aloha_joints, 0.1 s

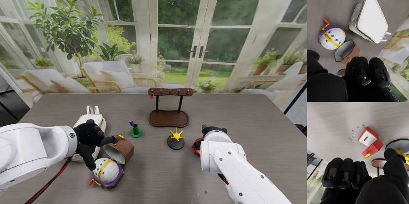R joints -83 -65 62 -102 -89 38 54, 472 -231 92, 13 16 -98, -77 64 0, 72, tips -46 -106 209, -31 -196 207, -10 -118 108, 4 -115 107, 15 -113 96. L joints 83 -34 -63 -124 65 -16 -48, 390 200 169, -12 13 -99, 91 -39 -16, 84, tips -57 107 198, -37 208 195, -8 128 111, 4 125 96, 20 119 86. Camera 167 -8 616, 73 1 -68, 2 -100 0
[1.446, -0.595, -1.108, -2.172, 1.132, -0.275, -0.831, 0.90, -0.057, 0.107, 0.198, -0.037, 0.208, 0.195, -0.008, 0.128, 0.111, 0.004, 0.125, 0.096, 0.020, 0.119, 0.086, -1.456, -1.140, 1.089, -1.787, -1.550, 0.667, 0.938, 0.74, -0.046, -0.106, 0.209, -0.031, -0.196, 0.207, -0.010, -0.118, 0.108, 0.004, -0.115, 0.107, 0.015, -0.113, 0.096]

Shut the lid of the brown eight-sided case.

[1.253, -0.744, -0.990, -2.112, 1.188, -0.335, -1.009, 0.92, -0.056, 0.107, 0.198, -0.037, 0.208, 0.195, -0.008, 0.128, 0.111, 0.004, 0.125, 0.096, 0.020, 0.119, 0.086, -1.458, -1.138, 1.090, -1.787, -1.549, 0.665, 0.937, 0.74, -0.046, -0.105, 0.209, -0.031, -0.196, 0.207, -0.010, -0.118, 0.108, 0.004, -0.116, 0.107, 0.015, -0.113, 0.096]
